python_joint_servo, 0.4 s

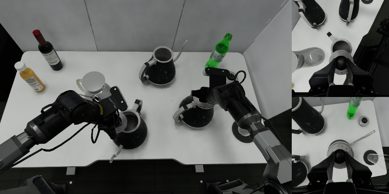R joints 17 82 -61 -15 51 28, 336 -258 196, 45 -6 -89, -12 -99 0, 29. L joints -43 77 -65 -6 60 21, 220 77 227, 18 -34 -92, -88 -48 0, 29. Camera -3 2 850, 45 -4 -89, 0 -100 4
right.servo_j([0.298, 1.437, -1.068, -0.253, 0.893, 0.488])
right.gripper.move(0.029)
left.servo_j([-0.747, 1.339, -1.133, -0.101, 1.044, 0.367])
left.gripper.move(0.029)

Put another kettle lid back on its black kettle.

right.servo_j([0.292, 1.439, -1.042, -0.255, 0.869, 0.500])
right.gripper.move(0.000)
left.gripper.move(0.000)
